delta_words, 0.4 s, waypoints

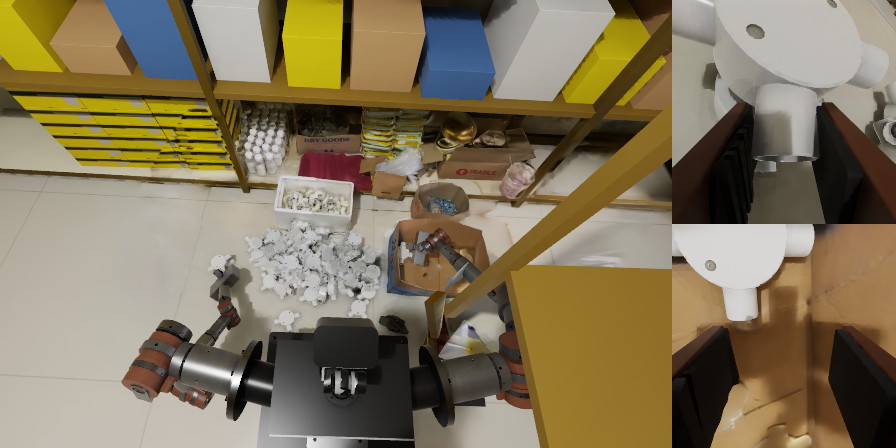R 405 1500 673, 10 91 39, 19 -40 89, 41. L -481 1528 563, -27 63 73, 68 -41 60, 23. Camera 1607, 2 88 47, 100 -2 0

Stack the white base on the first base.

R right 3 down 41 near 18 tipnear 1 open 1 L left 2 down 1 near 2 tipaway 0 close 23
